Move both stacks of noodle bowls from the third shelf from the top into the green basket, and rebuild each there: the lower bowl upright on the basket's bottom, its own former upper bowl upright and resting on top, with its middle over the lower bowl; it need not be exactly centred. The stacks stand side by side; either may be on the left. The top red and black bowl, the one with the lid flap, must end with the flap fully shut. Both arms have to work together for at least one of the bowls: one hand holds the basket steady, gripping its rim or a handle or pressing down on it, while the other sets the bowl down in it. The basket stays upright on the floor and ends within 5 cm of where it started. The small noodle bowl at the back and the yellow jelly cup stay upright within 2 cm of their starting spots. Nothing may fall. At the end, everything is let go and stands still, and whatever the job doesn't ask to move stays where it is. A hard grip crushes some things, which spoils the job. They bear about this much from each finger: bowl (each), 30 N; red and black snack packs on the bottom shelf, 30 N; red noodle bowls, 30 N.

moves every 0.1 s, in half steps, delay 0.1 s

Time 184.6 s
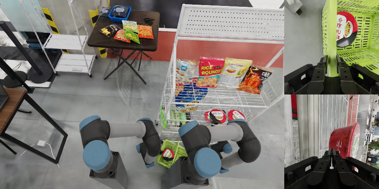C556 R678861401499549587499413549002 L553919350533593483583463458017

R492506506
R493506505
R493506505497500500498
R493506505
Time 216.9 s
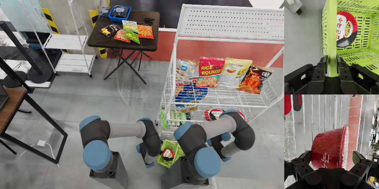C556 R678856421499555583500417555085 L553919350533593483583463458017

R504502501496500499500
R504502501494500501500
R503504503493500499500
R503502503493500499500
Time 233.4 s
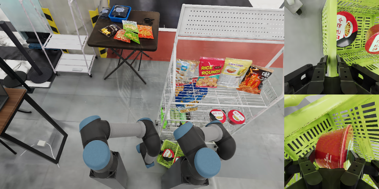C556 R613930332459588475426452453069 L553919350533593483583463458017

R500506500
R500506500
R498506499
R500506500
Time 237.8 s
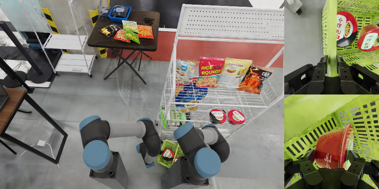C556 R612941332460588475425453453069 L553919350533593483583463458017

R500506500
hold
hold
R500504500
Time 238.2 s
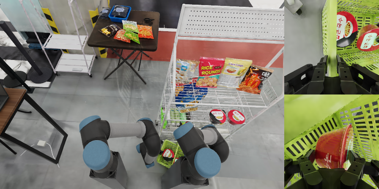C556 R612941332460588475425453453069 L553919350533593483583463458017

R500506500
R500506500
R500506500
R500506500
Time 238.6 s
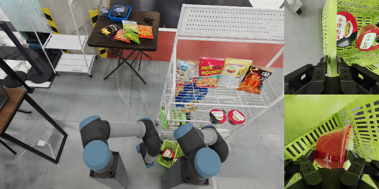C556 R612942332460588475425453453069 L553919350533593483583463458017

R500506500
R500506500
R500506500
R500506500
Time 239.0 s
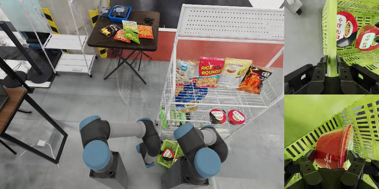C556 R612943332460588475425453453069 L553919350533593483583463458017

R500502500500500500514
hold
hold
hold
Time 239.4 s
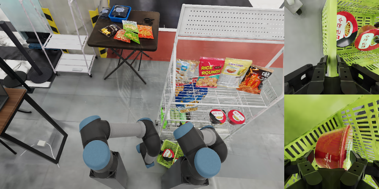C556 R612944332460588475425453453083 L553919350533593483583463458017

R504500501501500498491
R503500500501500498491
R503500500500500500491
hold
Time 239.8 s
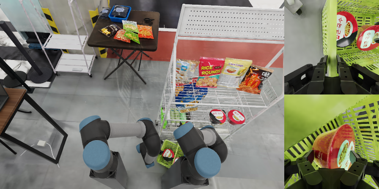C556 R612944332461589476425454453074 L553919350533593483583463458017

hold
hold
hold
hold
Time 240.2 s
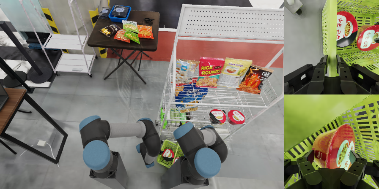C556 R612944332461589475425454453073 L553919350533593483583463458017

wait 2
R498502499
R498502499
R496502499
R494502498500500500505
R494504498500500500505
R494504498500500500505
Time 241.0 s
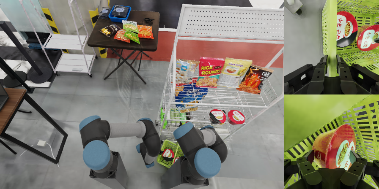C556 R612944332461589476425454453075 L553919350533593483583463458017

R497504497501500498500
R498504499503500497500
R498506499502500494500
R497506500502500494507
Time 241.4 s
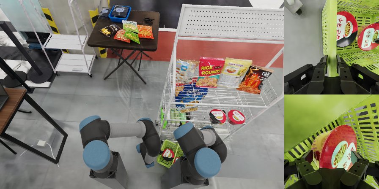C556 R613945332463590476424456452078 L553919350533593483583463458017

R497506500504500495507
R497506500503500497506
R499504502503500497500
R499502502503500497500
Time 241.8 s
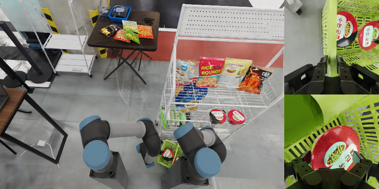C556 R613946332465591478423459452085 L553919350533593483583463458017

R500502503504500495500
R500502503
R500502503504500495500
R500502503504500495500
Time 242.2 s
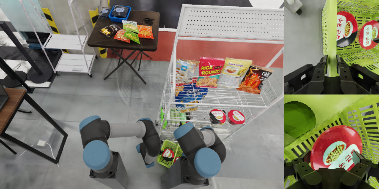C556 R614946333467592479422461451085 L553919350533593483583463458017

R500502503504500495500
R500502503503502497500
R500502503504500495500
R500502503505500494500
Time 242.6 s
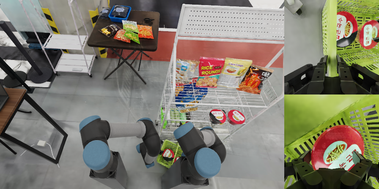C556 R615946333470594481421465450085 L553919350533593483583463458017

R499502502504500493500
hold
R499502502503500497500
R499502502504500495500
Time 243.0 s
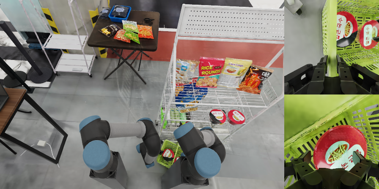C556 R615946334474595483420469450085 L553919350533593483583463458017

R500502503505500494500
hold
hold
R496502499
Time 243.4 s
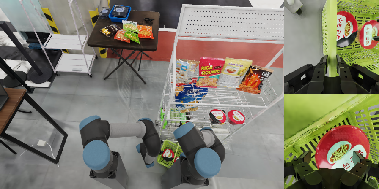C556 R616946334477596485419472449085 L553919350533593483583463458017

R496502499
hold
hold
hold
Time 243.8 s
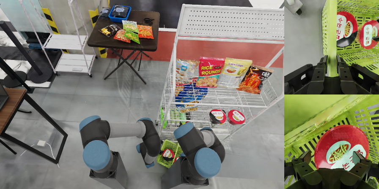C556 R616946334476596485419472449085 L553919350533593483583463458017

hold
R502480501501500498500
R503460503503500497500
R502430501501504498500
R501414498500508500500
R490394490495518506500
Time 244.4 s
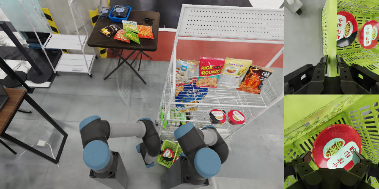C556 R614936334476596486418473450085 L553919350533593483583463458017

R481386482494526511500
R475388480493534515500
R475394480494538516500
R483402486494540516500
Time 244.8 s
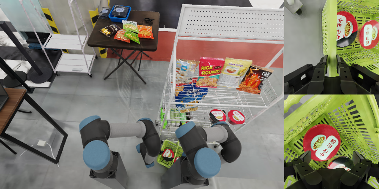C556 R610919330467594487413465465085 L553919350533593483583463458017

R489404488494540516500
R503406497496538515500
R509406502497538516500
R521406509500540516500
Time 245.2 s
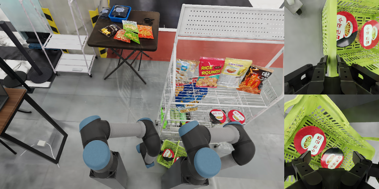C556 R607902328455589494412455488085 L553919350533593483583463458017

R527408514500540516500
R538406520500540516500
R542406524502540517500
R547404528503540515500
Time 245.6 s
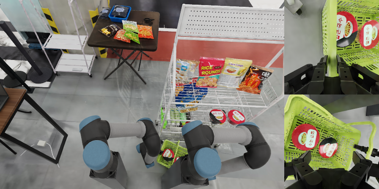C556 R612883332445583508418444513085 L553919350533593483583463458017

R548406529504540514500
R553406530504540514500
R554406532506540515500
R557404534506540515500
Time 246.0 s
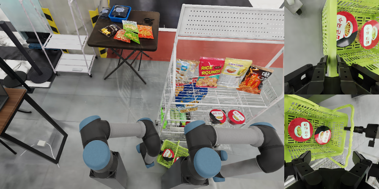C556 R619868336441578523428437528085 L553919350533593483583463458017

R556404536507540514500
R557404534508540512500
R555406534510540510500
R555406534511540512500
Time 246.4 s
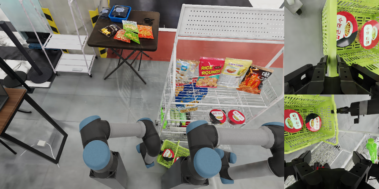C556 R629849344444570544445429543085 L553919350533593483583463458017

R555406534511540512500
R554406532511540512500
R553406533511540509500
R553408533512540507500
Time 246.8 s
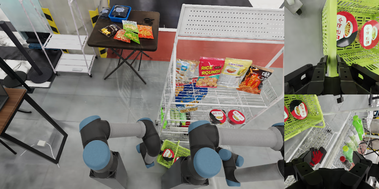C556 R637834349451563560460422549085 L553919350533593483583463458017

R553408533512540507500
R553408533514540509500
R551406532515540507500
R553406533515540504500
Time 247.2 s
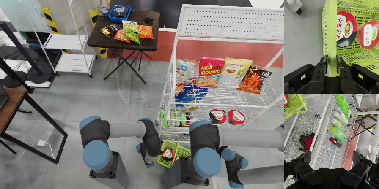C556 R645818355465555576477417550085 L553919350533593483583463458017

R553406533513540503500
R551410532513538503500
R548414529514536501500
R541430523513530500500
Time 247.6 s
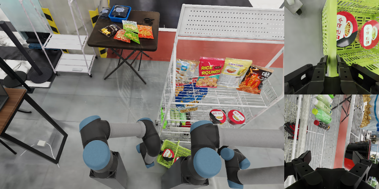C556 R654802361484547587492412546085 L553919350533593483583463458017

R533442519510524500500
R518468510504514501500
R507486504
hold
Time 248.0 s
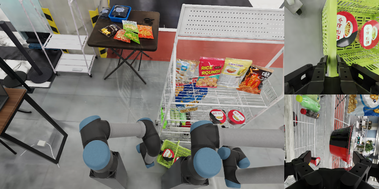C556 R659793364496542591498409542085 L553919350533593483583463458017

hold
hold
R501498511
R499498523
R500500531
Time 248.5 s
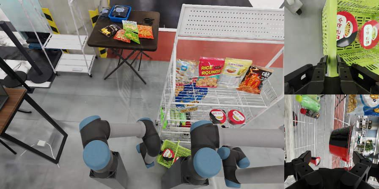C556 R659793365496542591498409542085 L553919350533593483583463458017

R497502532
R499502533
R497502532
R499502533
